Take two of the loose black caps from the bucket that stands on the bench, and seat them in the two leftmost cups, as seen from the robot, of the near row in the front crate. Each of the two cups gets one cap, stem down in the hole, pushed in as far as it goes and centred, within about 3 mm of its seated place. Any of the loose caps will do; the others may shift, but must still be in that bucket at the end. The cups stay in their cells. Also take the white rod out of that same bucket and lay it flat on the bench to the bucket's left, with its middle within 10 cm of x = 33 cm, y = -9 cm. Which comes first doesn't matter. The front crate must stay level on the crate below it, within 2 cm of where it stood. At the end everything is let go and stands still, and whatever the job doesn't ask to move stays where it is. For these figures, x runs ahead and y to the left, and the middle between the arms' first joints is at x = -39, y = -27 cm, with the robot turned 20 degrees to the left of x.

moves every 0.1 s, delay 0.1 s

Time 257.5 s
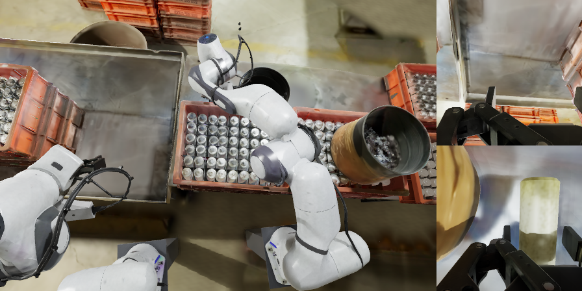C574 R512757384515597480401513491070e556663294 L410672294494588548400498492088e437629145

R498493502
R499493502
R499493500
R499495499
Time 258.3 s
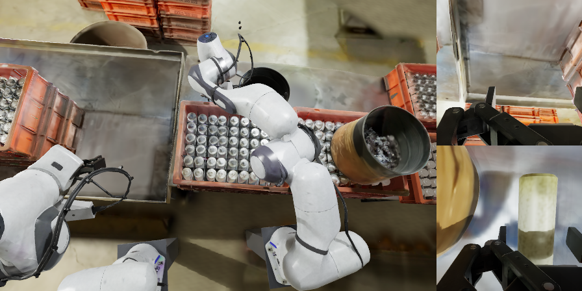C574 R511756385514597482401513491070e556663293 L410672294494588548400498492088e437629145

R502501497
R502501497
R502500498
R502499499
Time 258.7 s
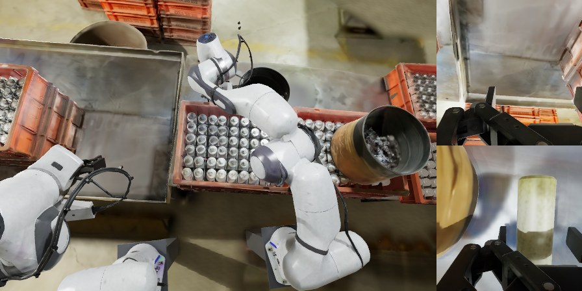C574 R511756384514597481401513490070e556662293 L410672294494588548400498492088e437629145

hold
hold
hold
hold
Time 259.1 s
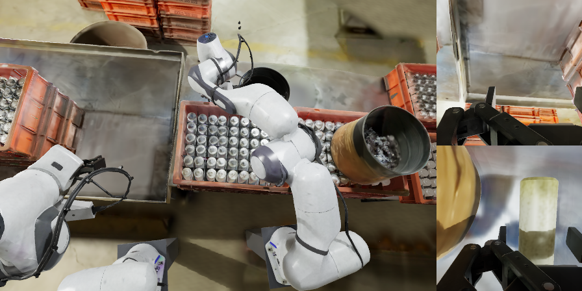C574 R512755384515597481401513491070e556662293 L410672294494588548400498492088e437629145

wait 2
R499487500
R499472501
R502449500499493501500
R506431498498486501500
R510418497497475503500
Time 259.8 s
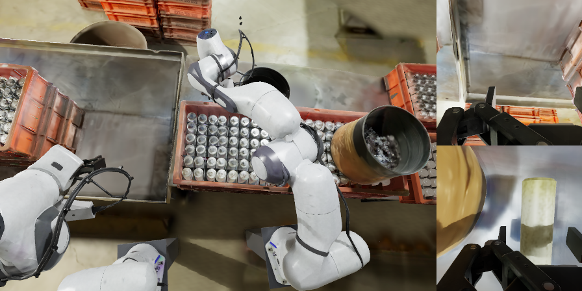C574 R512745385516597482402513487070e556657292 L410672294494588548400498492088e437629145

R513412496497468503500
R520417495496461504500
R527425494495456503500
R535441492494453502492
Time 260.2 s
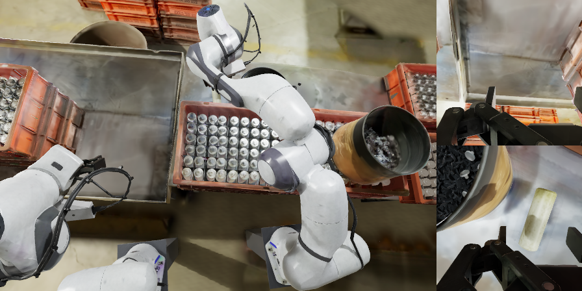C574 R516718384518597487412510453070e559645287 L410672294494588548400498492088e437629145

R541455491494451502492
R545468489493451501485
R547476488494450500493
R548483489495450500485
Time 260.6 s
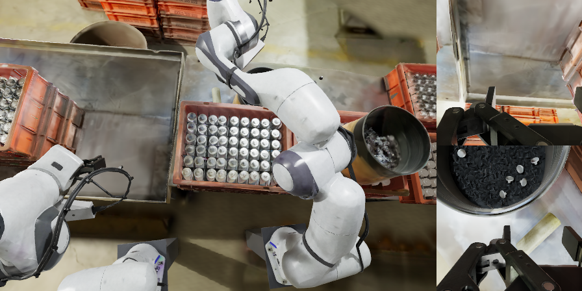C574 R529705382522597490444504417055e566633281 L410672294494588548400498492088e437629145

R548488488495450500492
R549491487495449499485
R550492487496449498492
R552498489497449498485
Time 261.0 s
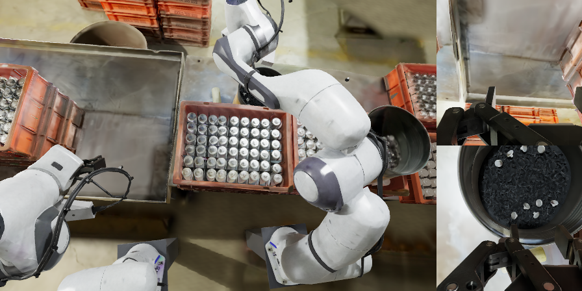C574 R542702380524597495485499401043e573624275 L410672294494588548400498492088e437629145

R555504490497450497492
R553520493498457497488
R551533497499465497500
R540546502500476498500
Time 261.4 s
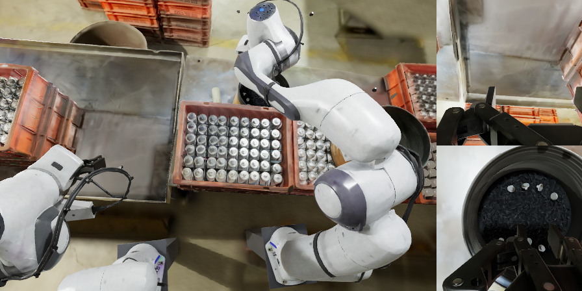C574 R561706378526597504534495406027e580616266 L410672294494588548400498492088e437629145

R531553507500485498500
R524553511501491499500
R519552516501494499500
R514542518501495500500
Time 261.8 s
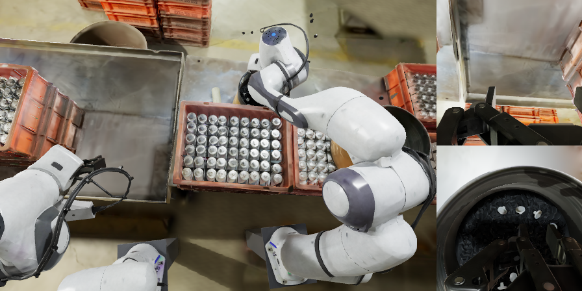C574 R571722377527596506542494410027e584615266 L410672294494588548400498492088e437629145

R510534519501496500500
R504519517501496500500
R499509516501497500500
R497501515502497500500
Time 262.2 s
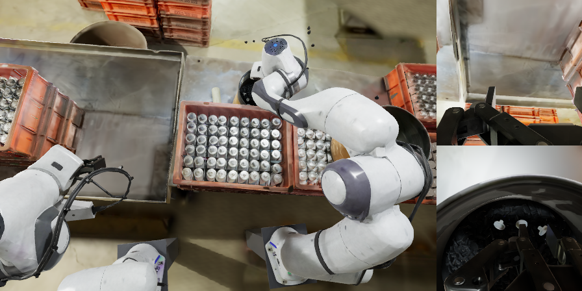C574 R574731378527596506543493410027e585618269 L410672294494588548400498492088e437629145

R496498515502497500500
R496498515502497500500
R497498514502497500500
R496499513
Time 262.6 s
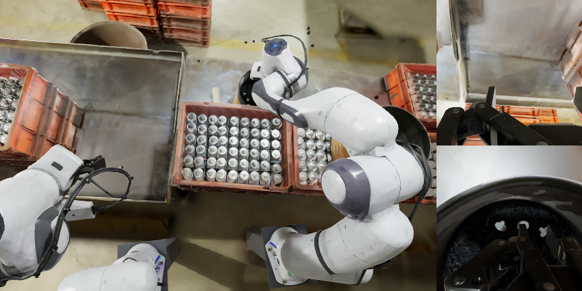C574 R575731378527596507544494410027e585618269 L410672294494588548400498492088e437629145

R496501510
R497503507
R498503504
R500502501
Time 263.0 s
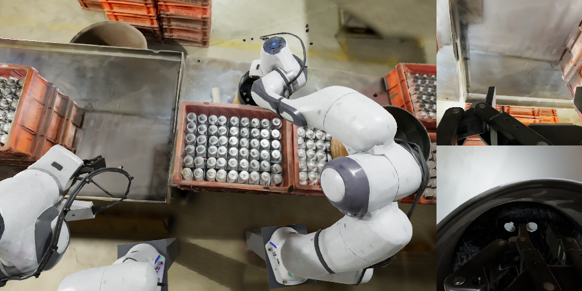C574 R573731381527596508545495411027e585619271 L410672294494588548400498492088e437629145

hold
R501499498
R501498498
R500498498
